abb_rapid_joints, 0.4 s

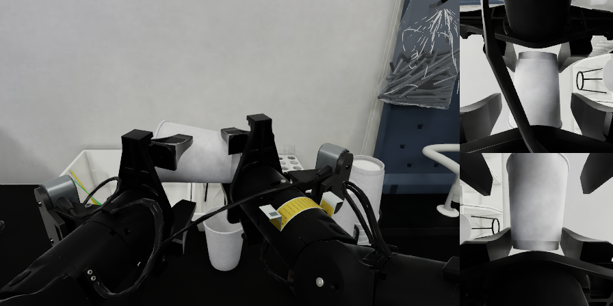R joints 36 99 -67 31 -30 64, 458 -31 301, 93 36 0, 1 -1 100, 66. L joints -41 92 -59 -34 -32 -61, 411 28 302, 91 -41 0, 0 -1 -100, 85. Camera 96 -13 488, 90 -4 -44, -4 -100 2
T_ROB_R: MoveAbsJ [36.0,99.4,-67.3,31.4,-29.6,63.9], vmax, fine, tool0;
T_ROB_R: g_MoveTo 66.3;
T_ROB_L: MoveAbsJ [-41.1,92.3,-59.0,-33.9,-31.7,-61.0], vmax, fine, tool0;
T_ROB_L: g_MoveTo 85.3;

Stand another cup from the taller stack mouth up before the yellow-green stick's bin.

T_ROB_R: g_MoveTo 64.3;
T_ROB_L: MoveAbsJ [-39.8,97.8,-65.9,-33.6,-30.0,-60.8], vmax, fine, tool0;
T_ROB_L: g_MoveTo 85.8;
